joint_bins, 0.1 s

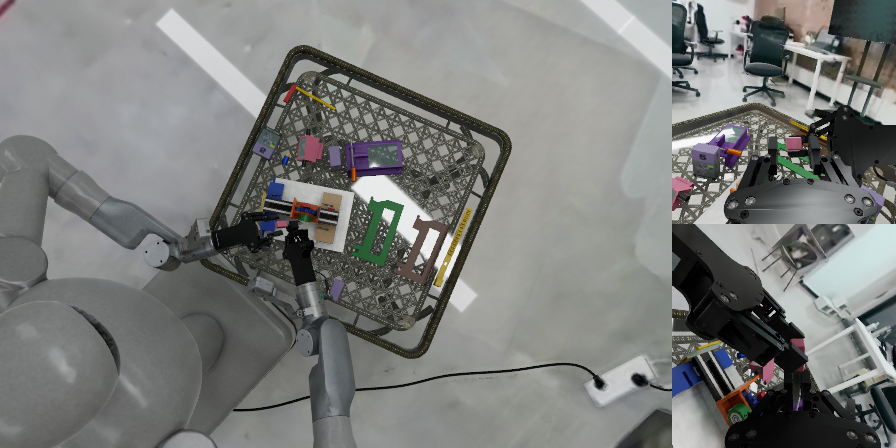R joints 60 62 -97 -108 11 -15 -10, 431 -34 201, 50 86 -14, 61 -23 76, 7. L joints -41 43 96 -119 -40 -23 51, 404 -6 219, 87 -49 7, -50 -86 14, 30. Camera 414 -191 1491, 7 7 -99, 71 -70 0

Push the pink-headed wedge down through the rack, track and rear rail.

128 128 128 128 128 128 128 0 128 127 128 128 128 128 128 110
